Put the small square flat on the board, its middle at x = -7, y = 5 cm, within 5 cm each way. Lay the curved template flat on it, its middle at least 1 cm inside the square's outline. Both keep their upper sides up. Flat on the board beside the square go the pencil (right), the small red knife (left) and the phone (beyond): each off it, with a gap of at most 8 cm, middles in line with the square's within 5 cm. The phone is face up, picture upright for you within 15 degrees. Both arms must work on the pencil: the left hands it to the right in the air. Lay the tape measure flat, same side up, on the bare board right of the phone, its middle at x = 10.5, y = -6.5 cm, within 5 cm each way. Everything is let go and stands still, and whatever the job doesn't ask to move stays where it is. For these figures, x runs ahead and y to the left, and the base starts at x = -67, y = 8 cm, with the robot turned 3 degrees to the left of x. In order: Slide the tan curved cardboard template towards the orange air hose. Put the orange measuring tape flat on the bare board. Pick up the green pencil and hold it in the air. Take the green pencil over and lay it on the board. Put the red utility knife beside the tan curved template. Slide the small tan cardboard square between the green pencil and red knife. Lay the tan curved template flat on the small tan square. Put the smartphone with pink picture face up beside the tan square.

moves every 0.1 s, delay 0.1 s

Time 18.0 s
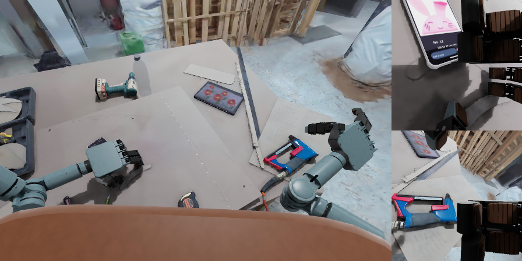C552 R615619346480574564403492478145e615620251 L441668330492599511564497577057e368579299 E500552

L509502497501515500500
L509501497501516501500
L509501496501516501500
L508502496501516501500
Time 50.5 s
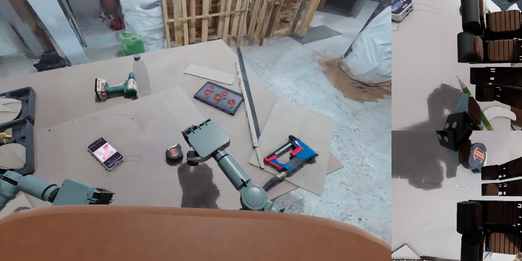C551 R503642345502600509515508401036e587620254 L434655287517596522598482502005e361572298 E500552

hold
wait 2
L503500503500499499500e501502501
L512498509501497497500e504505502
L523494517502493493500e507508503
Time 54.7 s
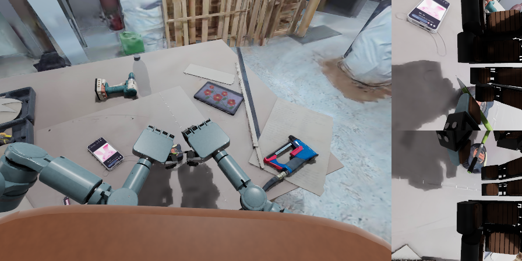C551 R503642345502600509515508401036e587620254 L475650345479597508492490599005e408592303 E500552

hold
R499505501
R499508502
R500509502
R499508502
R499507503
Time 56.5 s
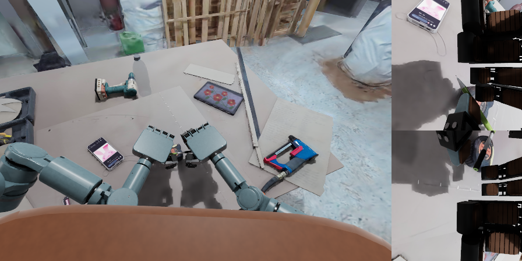C551 R502649347501600508514508401036e588618260 L475650345479597508492491599005e408592303 E500552

R500504500
R500504500
R500503501
R500503501
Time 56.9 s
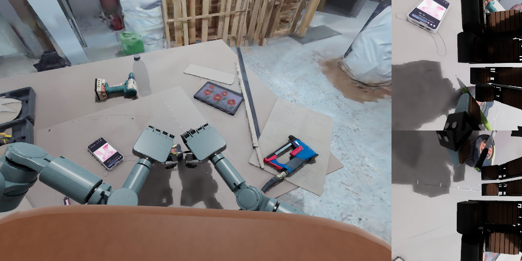C551 R502650347501600508514508401036e588618260 L475650345479597508492491599005e408592303 E500552

R500503500
R500503500
R500503500
R500503500
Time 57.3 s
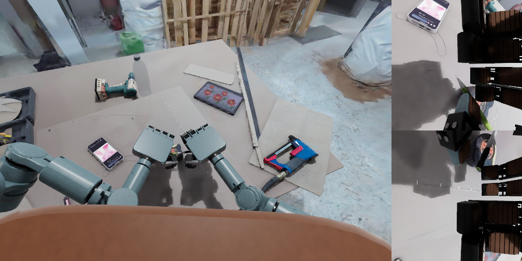C551 R501651347501600508514508401036e588618261 L475650345479597508492491599005e408592303 E500552

hold
hold
hold
hold
R500501501500499499481
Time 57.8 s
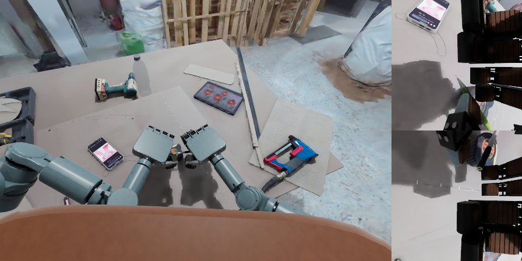C551 R502651347501600508514508401036e588618261 L475650345479597508492491599005e408592303 E500552

R500501502500499499481
R500501503
R500501503
R500500503
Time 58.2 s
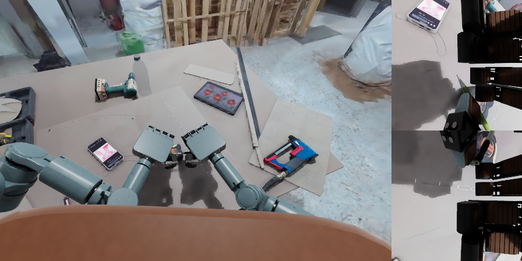C551 R502651348502600509515508401016e589617262 L475650345479597508492491599004e408592303 E500552

R499500502
R500501502
R500501502
R500501501500500500490
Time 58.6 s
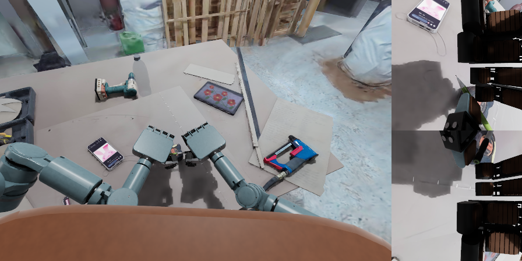C551 R502651349502600509515508401016e588617263 L475650345479597508492491599004e408592303 E500552

R500501501500500500490
hold
hold
hold
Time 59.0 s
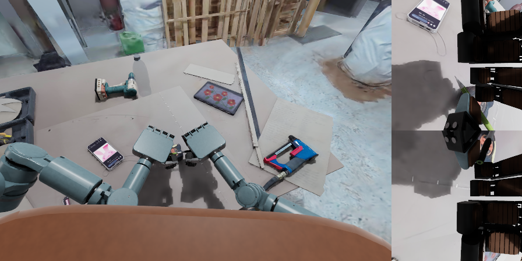C551 R502651349502600508515508401006e588617263 L475650345479597508492491599004e408592303 E500552

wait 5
L500501500500500500524
L500501500500500500524
L500501500500500500509
hold
hold
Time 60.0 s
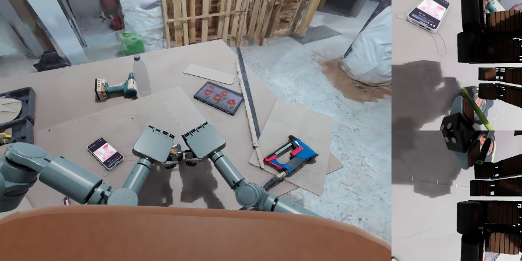C551 R502651349502600509515508401006e588617263 L475650345479597508492491599024e407591304 E500552

hold
L497492500
L495483499
L489479498500500500507
L482477498500500500507e489475513
L480477498500500500509e489473513
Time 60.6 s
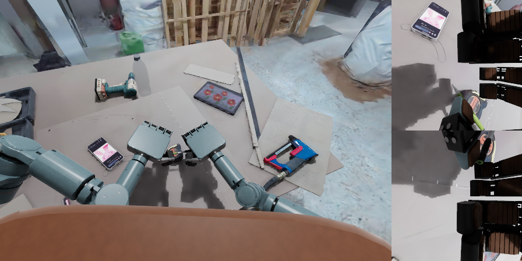C551 R502651349502600509515508401006e588617263 L470641344480598507492491599030e404586306 E500552

L481476498500500501507
L489487499
L497497501
hold
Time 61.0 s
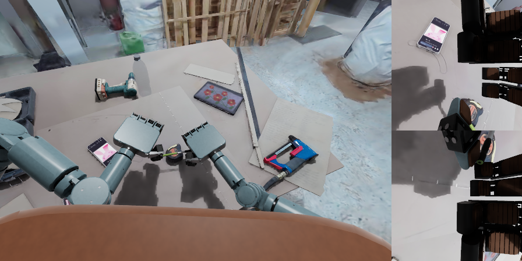C551 R502651349502600509515508401006e589617263 L465634344479598507492491599036e401579310 E500552

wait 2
R500500500e501501500
R500498500502498500500e504500503
R499496500503496501500e509499506
R500494500504495502500e512498509
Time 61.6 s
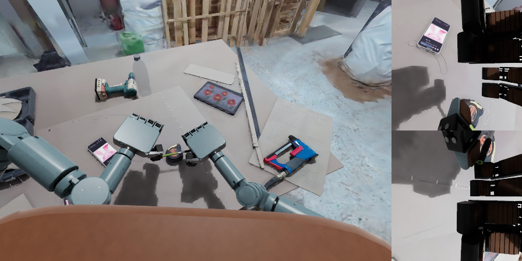C551 R501650349501599510517510402005e591616265 L465634344479597507492491599036e400579310 E500552

R501493498504494502500e516497511
R503495497504492500500e519496513
R504497494504490500500e521494514
R505499491503490500500e523493514
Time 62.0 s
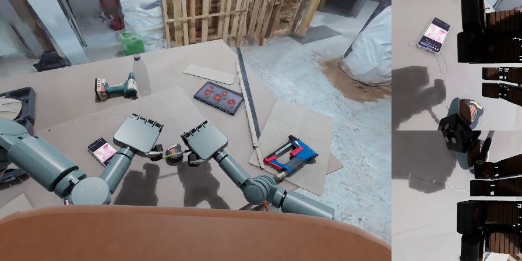C551 R501647347496599516529516406005e598614270 L465634344479597507492491599036e400579310 E500552

R508504489502489499500e524491514
R510508487500488499500e524490514
R514512486499489497500e524489513
R518515485498490496500e524488511
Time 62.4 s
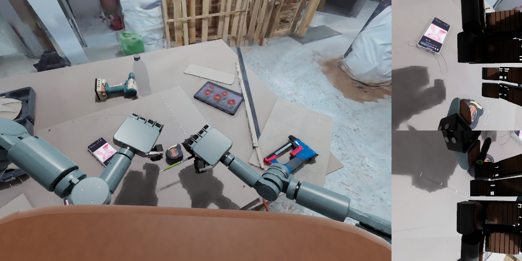C551 R505650341494599514545515412005e608610275 L465634344479597507492491599036e400579310 E500552

R521517484497490496500e523488510
R522517485496491495500e521488508
R523518488496493495500e519489507
R521516489496495496500e516490505
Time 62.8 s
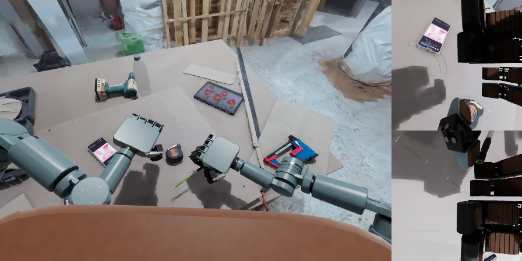C551 R513657333499600507558506419005e617604279 L465634344479597507492491599036e400579310 E500552

R519514490496496496500e514492503
R515510493497497497500e510494502
R509505497e506497501
R503502499e502500500
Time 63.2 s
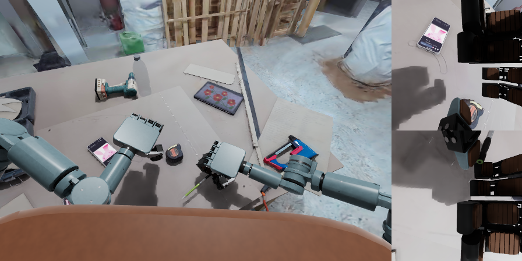C551 R520661330502600502562500421005e622602280 L465634344479597507492491599036e400579310 E500552

hold
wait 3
R500507500
R500513500499499500500
R500515499
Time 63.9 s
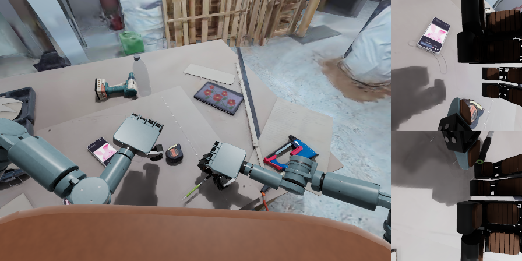C551 R519664330502600501562500422005e621602280 L465634344479597507492491599036e400579310 E500552

R500513499
R500509500
R499507500
R500504500500500500514e497498504
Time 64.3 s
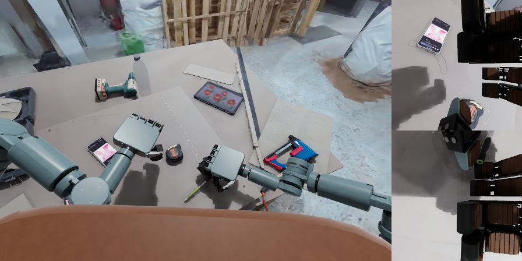C551 R519667330502600502562500422005e619602280 L465634344479597507492491599036e400579310 E500552

R500502500500500500514e499497504
R500502500500500499506
hold
hold
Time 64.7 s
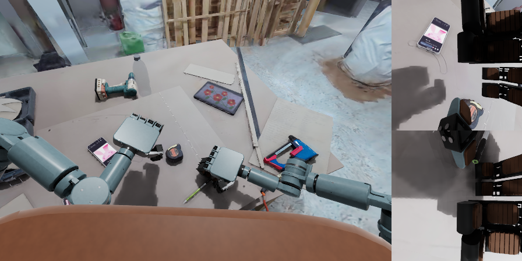C551 R519668330503600502562500422016e619602281 L465634344479597507492491599036e400579310 E500552

hold
R500494500500500500511
R500487500500500500511
R508481497500500500505
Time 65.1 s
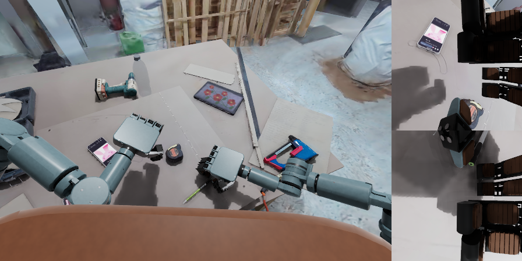C551 R519665329503600501563499422025e621601281 L465634344479597507492491599036e400579310 E500552

R516477494
R518476494
R519476495
R516484496
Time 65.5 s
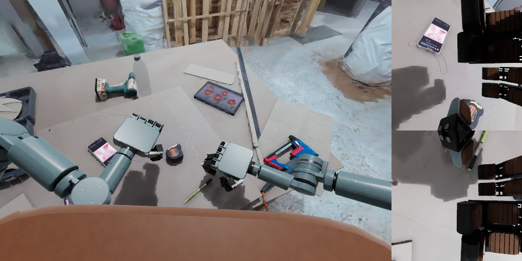C551 R526655327503600501563499422026e630596279 L465634344479597507492491599036e400579310 E500552

R514492497
R512494497
R512494497
R512494497
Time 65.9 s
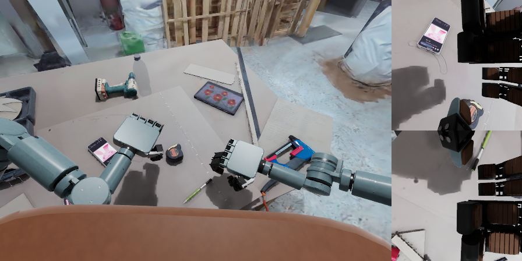C551 R532651325503600502562500422026e637593277 L465634344479597507492491599036e400579310 E500552

R512494497
R509496497
R520484493500500500517
R533470490500500500517
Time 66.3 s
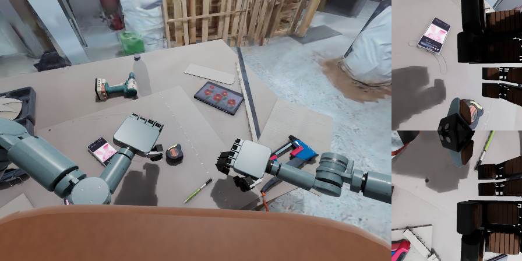C551 R538646323502600501563499422035e644588274 L465634344479597507492491599036e400579310 E500552

R539466490501500500523
R538465489501500499518
R522481495501501499507
R507495501
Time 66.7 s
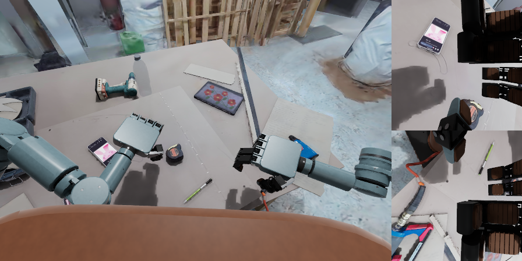C551 R551632319502600502562500422058e654577268 L465634344479597507492491599036e400579310 E500552

hold
hold
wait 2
L499501501501500499500e499502500
L495501506503499498500e495503499
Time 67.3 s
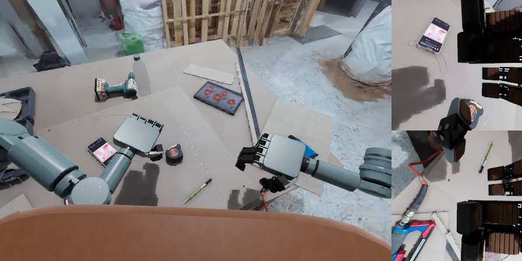C551 R551633319502600502562500422058e655576268 L465634344480598507492491599036e399579309 E500552

L489501513505498498500e491504498
L484500518507498497500e486505497
L478499522509497496500e483505496
L473499524510497495500e480506495
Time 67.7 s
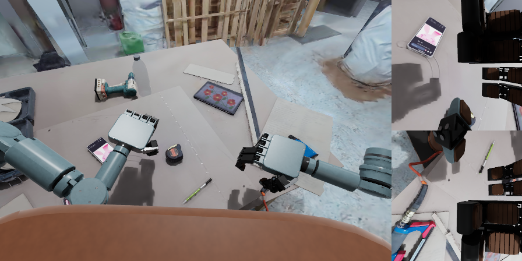C551 R551633319502600502562500422058e655576268 L459633352485597517488481597036e394581308 E500552

L470498525512499496500e476507493
L466497523514501497500e474507491
L464497519514503497500e472506490
L464496513514505498500e471505488
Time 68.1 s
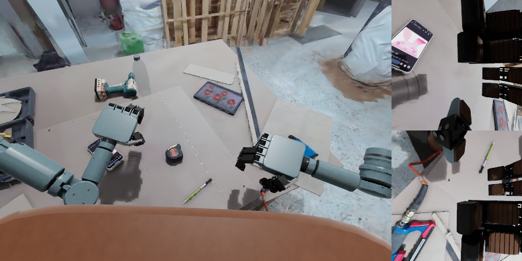C551 R551633319502600502562500422058e655576268 L446631362493593536487463592036e384583305 E500552

L463497507514508500500e469504487
L466500499513512502500e468502485
L467504491510514503500e468501484
L470508482508517505500e469499483
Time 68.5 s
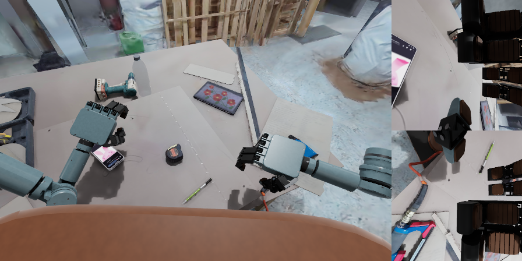C551 R551633319502600502562500422058e655576268 L432629362501584554503446584036e370583299 E500552

L472513473505518507500e470497482
L473517465502520508500e471495481
L473522458498521509500e473493481
L472526452495521510500e475492482
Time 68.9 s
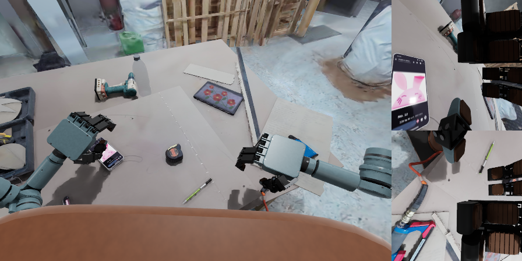C551 R551633319502600502562500422058e655576268 L421636348509582556534445576036e358581292 E500552

L471527448493521510500e477492482
L471528444490520510500e479491483
L469526443488518510500e482490484
L467524446488516510500e484490486
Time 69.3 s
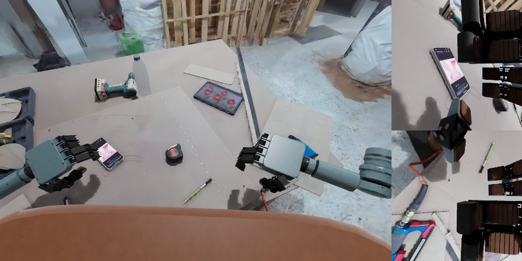C551 R551633319502600502562500422058e655576268 L408647325511591540563462567036e349577285 E500552

L469521449488514509500e487491488
L473516454489512508500e489492490
L477512462491509506500e492493492
L482508472492506504500e494495494
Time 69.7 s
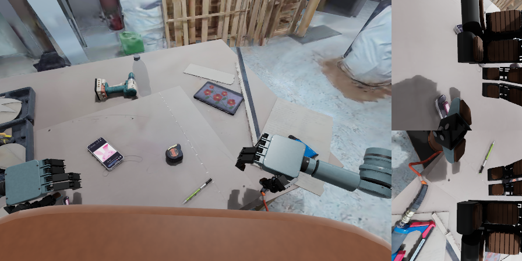C551 R551633319502600502562500422058e655576268 L395654306506597524578481559036e344573281 E500552

L490505483495504503500e496497496
L496503493e499499499
L499501498
hold
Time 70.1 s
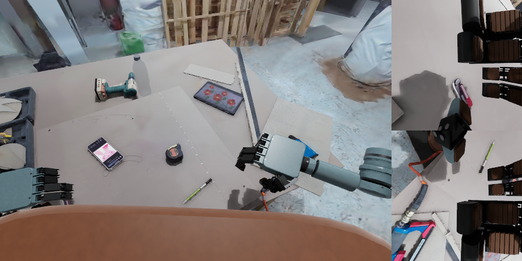C551 R551633319502600502562500422058e655576268 L393656301504598520581486557036e343573279 E500552

L500501498
L500501498
L500501498
hold
L500507500500499500500
L500513501500498500500
L501515501500498500500
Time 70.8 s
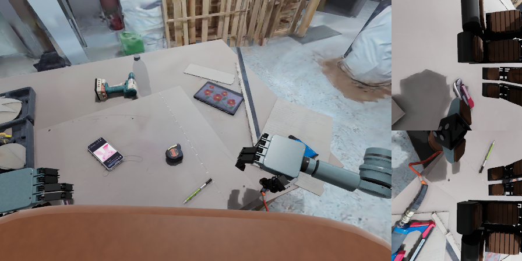C551 R551633319502600502562500422058e655576268 L392658302503598519580486558036e344575279 E500552

L501515501500498500500
L501512501
L501512501
L501514501
